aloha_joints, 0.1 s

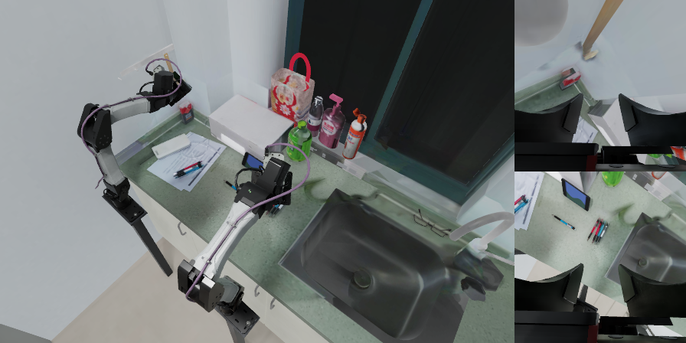R joints 7 71 82 -57 -15 -21, 303 -241 475, 65 34 -69, 52 -85 8, 71. L joints 9 95 74 -2 -26 -49, 492 434 431, 76 55 -35, 63 -50 59, 73. Camera -149 -566 1312, 46 40 -79, 65 -76 0
[0.149, 1.658, 1.294, -0.031, -0.445, -0.859, 0.84, 0.121, 1.242, 1.440, -0.986, -0.256, -0.359, 0.81]

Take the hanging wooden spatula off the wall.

[0.123, 1.747, 1.274, 0.222, -0.616, -1.029, 0.83, 0.173, 1.187, 1.376, -0.858, -0.315, -0.412, 0.81]
